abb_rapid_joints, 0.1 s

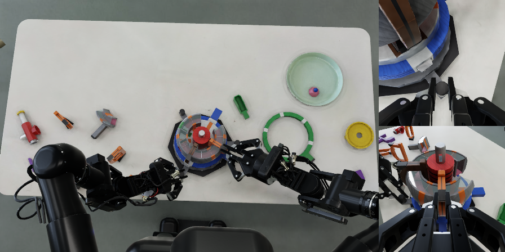R joints 71 -45 -26 106 -107 -17 -5, 332 -66 167, 42 76 -50, 87 -48 -1, 13. L joints -77 18 50 -100 91 21 20, 266 60 45, 28 -60 -75, -91 -42 0, 18. Camera 140 29 1358, 21 1 -98, 5 -100 0
T_ROB_R: MoveAbsJ [71.0,-45.2,-26.0,106.1,-107.5,-17.3,-5.3], vmax, fine, tool0;
T_ROB_R: g_MoveTo 12.6;
T_ROB_L: MoveAbsJ [-77.0,17.6,49.7,-100.0,90.7,20.6,19.9], vmax, fine, tool0;
T_ROB_L: g_MoveTo 18.5;

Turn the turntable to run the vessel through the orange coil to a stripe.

T_ROB_R: g_MoveTo 0.0;
T_ROB_L: MoveAbsJ [-76.8,16.5,49.3,-100.2,90.7,20.5,20.2], vmax, fine, tool0;
T_ROB_L: g_MoveTo 17.2;
